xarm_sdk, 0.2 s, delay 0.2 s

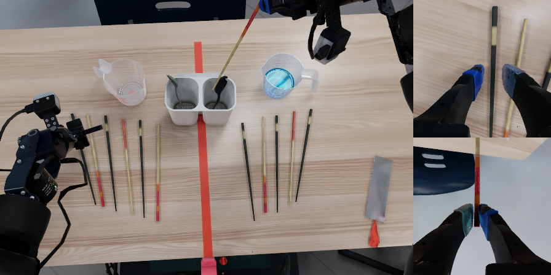R 472 -102 333, 32 63 -71, -53 74 42, 5. L 370 300 31, 39 12 -91, 30 -95 0, 20. Camera 140 7 754, 28 -2 -96, -5 -100 1
right.set_servo_cartesian([471.6, -102.4, 333.3, 149.3, 34.6, -162.9])
right.set_gripper_position(48)
left.set_servo_cartesian([370.3, 300.5, 31.1, -179.9, -24.2, 17.3])
left.set_gripper_position(188)

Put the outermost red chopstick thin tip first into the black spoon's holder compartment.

right.set_servo_cartesian([466.8, -99.3, 282.2, 149.7, 33.7, -162.1])
right.set_gripper_position(0)
left.set_servo_cartesian([371.6, 301.0, 14.9, -179.9, -24.4, 17.0])
left.set_gripper_position(185)
